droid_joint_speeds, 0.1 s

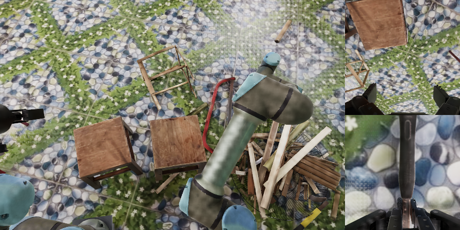R joints 52 -29 73 -134 -90 -16, 675 -623 18, -1 0 -100, 36 93 0, 14. L joints 73 -126 112 -103 -83 -15, 370 331 600, 46 -1 -89, 0 100 -1, 88. Camera 62 -62 1187, 40 -5 -91, -12 -99 0

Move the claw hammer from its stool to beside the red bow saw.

[0.00, 0.01, 0.00, -0.01, 0.00, 0.00, 0.91, 0.00, 0.00, 0.00, 0.00, 0.00, 0.00, 0.00]
